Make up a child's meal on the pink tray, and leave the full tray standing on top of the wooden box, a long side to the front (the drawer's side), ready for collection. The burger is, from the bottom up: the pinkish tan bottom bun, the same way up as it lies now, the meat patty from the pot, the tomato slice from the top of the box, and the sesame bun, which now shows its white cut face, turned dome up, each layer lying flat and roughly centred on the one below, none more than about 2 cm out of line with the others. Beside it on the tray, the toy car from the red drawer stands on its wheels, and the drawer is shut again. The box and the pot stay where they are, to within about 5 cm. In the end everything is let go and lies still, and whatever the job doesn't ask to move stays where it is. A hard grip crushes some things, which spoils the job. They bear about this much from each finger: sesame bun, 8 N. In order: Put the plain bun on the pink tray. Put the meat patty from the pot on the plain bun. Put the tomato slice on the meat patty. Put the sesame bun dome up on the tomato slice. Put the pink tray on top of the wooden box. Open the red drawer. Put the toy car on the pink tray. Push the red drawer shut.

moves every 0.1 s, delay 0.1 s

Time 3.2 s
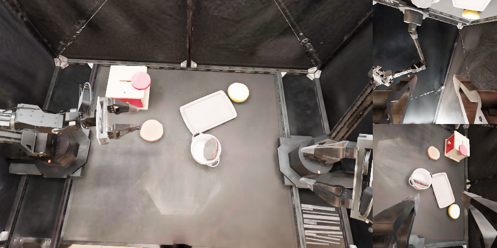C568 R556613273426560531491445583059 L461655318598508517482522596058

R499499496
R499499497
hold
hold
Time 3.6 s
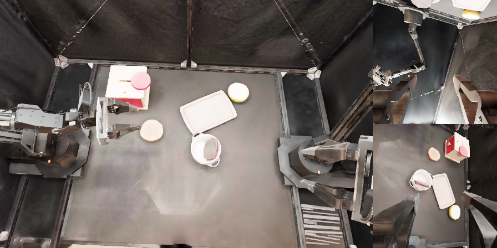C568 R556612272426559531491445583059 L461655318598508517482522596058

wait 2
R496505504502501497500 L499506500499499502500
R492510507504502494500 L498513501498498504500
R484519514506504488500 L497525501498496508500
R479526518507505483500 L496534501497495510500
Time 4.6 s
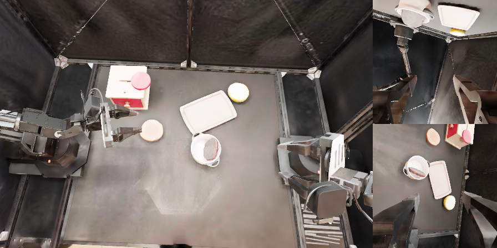C568 R548622278441570540483441579059 L460667320594522524471522593058

R481523517500503486500 L496527501498495511500
R480525516498501485500 L496529501498495513500
R481524517498501485500 L497527500498496512500
R480525518496501486500 L497524500498495511500
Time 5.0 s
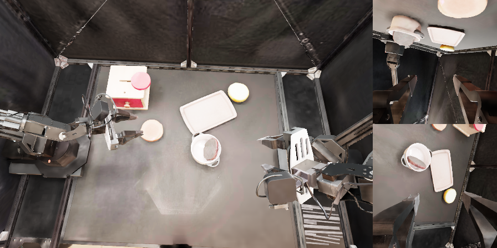C568 R542629283454578542476444579059 L458676320589534529463519591058

R479525517494500486500 L498523500498495512500
R478526518494500487500 L500522500498496512500
R478526518492499488500 L500520501498495511500
R477527517491498489500 L500520500498495511500
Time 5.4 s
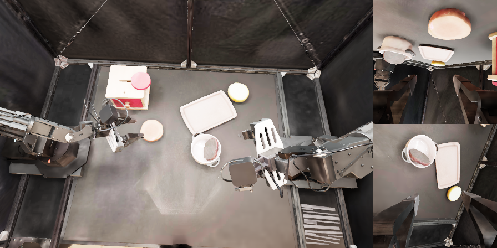C568 R533640291469588537467453582059 L456687321580550534454514588058

R476527518490498489500 L500520499498495512500
R485517512492499493500 L502511499499497507500
R485516511491498495500 L502510499498497507500
R482519512490496495500 L501513500498496509500
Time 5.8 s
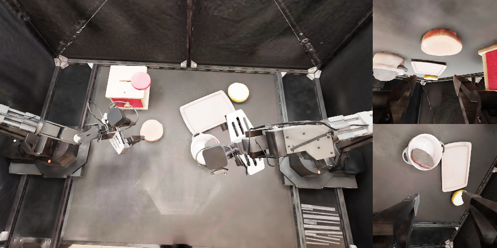C568 R526648297479593530462464585059 L455694321571560537448509585058

R477525517488497494500 L501517500497496511500
R477525518487497495500 L501518499497495511500
R476525517486496497500 L500518499496494511500
R475524517486496498500 L500518500496494510500
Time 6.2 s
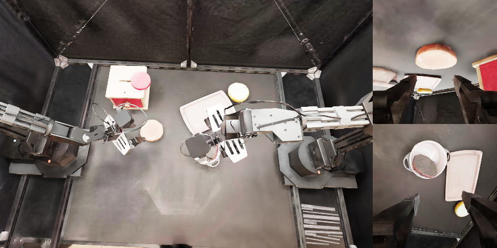C568 R518658303485598516455479587059 L453702322558571539442502581058

R475524517486496500500 L502510499497496506500
R475524516485496502500 L504503499
R475523516485496503500 L504497500
R483512510490498503500 L504497500
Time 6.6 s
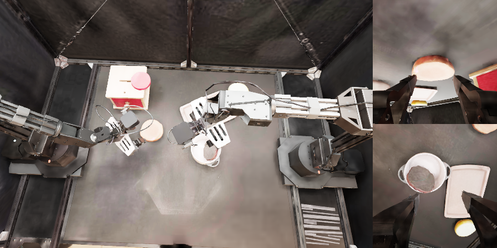C568 R509668309486599500450493586059 L453706322550577540438500579058

R483512510490498503500 L504496500
R479515509489496505500 L505496500
R475519514487496506500 L504496500
R474519518487497508500 L502498500
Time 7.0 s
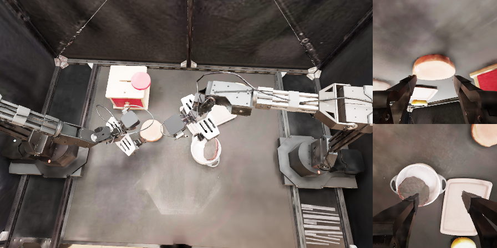C568 R504675313484598490447500585059 L453706322550577540438500579058

R473519518488498509500
R472519517488498510500
R472518516489498510500
R473518517490498511500
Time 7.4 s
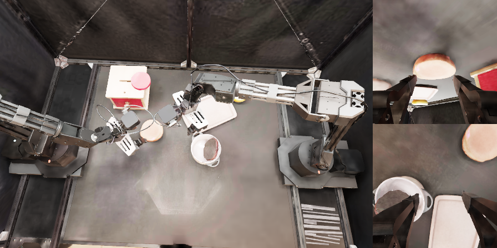C568 R494686321477594476443507582059 L454706322551577540438500579058

R472517517490498512500
R472517518491499513500
R471515518492500514500
R473512517493500513500
